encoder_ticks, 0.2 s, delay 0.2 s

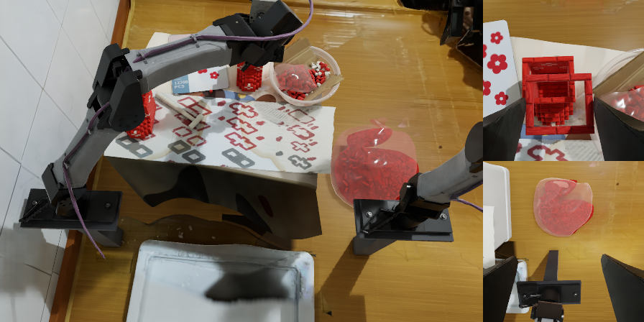R joints -10 86 111 -86 -5 -9, 281 -442 305, 48 -1 -88, 0 -100 1, 87. L joints -58 136 128 -43 -43 -39, 387 -34 142, 82 -3 -57, -5 -100 -3, 70. Camera -252 -9 868, 41 1 -91, 3 -100 1
1931,3025,3306,1068,1995,1941,87,1384,3594,3505,1554,1556,1607,70

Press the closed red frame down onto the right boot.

1931,3025,3306,1068,1995,1941,87,1398,3616,3554,1545,1567,1620,58
